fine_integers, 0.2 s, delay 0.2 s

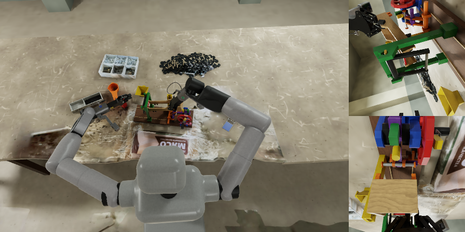R 471 -13 163, 9 51 -86, -98 18 0, 6. L 566 222 151, 52 -85 -6, 17 17 -97, 20. Camera -122 -22 1145, 48 -1 -88, -5 -100 -1
47129,-1336,16333,-17205,20610,4772,602,56647,22223,15075,-3043,19469,-17142,2010

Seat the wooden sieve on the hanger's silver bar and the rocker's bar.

47136,-1212,16544,-17206,20592,4753,0,56640,22196,15092,-3056,19458,-17136,2068
